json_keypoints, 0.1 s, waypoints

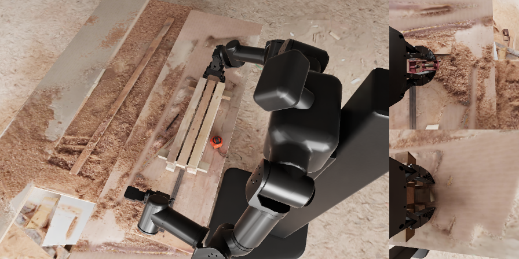R 361 -530 17, 6 4 -100, -100 2 -5, 76. L 421 275 44, 22 4 -97, 2 -100 -4, 34. Camera 145 522 1329, 15 -48 -86, -95 -30 0
{"right": {"points": [354.7, -534.8, 136.5, 409.1, -531.0, 19.4, 313.5, -529.5, 14.2]}, "left": {"points": [393.8, 270.4, 160.4, 421.2, 248.6, 42.5, 420.2, 302.3, 44.6]}}

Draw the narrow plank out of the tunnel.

{"right": {"points": [356.0, -532.6, 133.6, 410.2, -528.4, 16.5, 315.2, -527.2, 11.2]}, "left": {"points": [395.7, 283.7, 163.1, 422.1, 279.8, 45.7, 421.7, 299.8, 46.6]}}
